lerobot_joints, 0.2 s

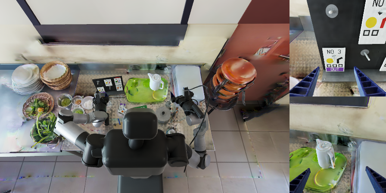R joints 3 -36 -29 -138 -60 58 -95, 438 -300 270, 92 29 -26, 30 -95 0, 103. L joints -61 71 -98 -114 -24 73 -38, 506 308 106, 95 15 -27, 15 -99 0, 66. Camera -162 -31 1309, 47 -2 -88, -1 -100 2
{"right_j1.pos": 2.7, "right_j2.pos": -36.1, "right_j3.pos": -28.8, "right_j4.pos": -137.7, "right_j5.pos": -59.8, "right_j6.pos": 57.9, "right_j7.pos": -95.4, "right_grip.pos": 100, "left_j1.pos": -61.5, "left_j2.pos": 70.9, "left_j3.pos": -97.6, "left_j4.pos": -114.3, "left_j5.pos": -23.9, "left_j6.pos": 73.1, "left_j7.pos": -37.8, "left_grip.pos": 63}

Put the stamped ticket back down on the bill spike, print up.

{"right_j1.pos": 2.7, "right_j2.pos": -36.1, "right_j3.pos": -28.8, "right_j4.pos": -137.7, "right_j5.pos": -59.8, "right_j6.pos": 57.9, "right_j7.pos": -95.4, "right_grip.pos": 100, "left_j1.pos": -58.3, "left_j2.pos": 67.3, "left_j3.pos": -98.1, "left_j4.pos": -107.9, "left_j5.pos": -27.2, "left_j6.pos": 71.9, "left_j7.pos": -40.9, "left_grip.pos": 64}
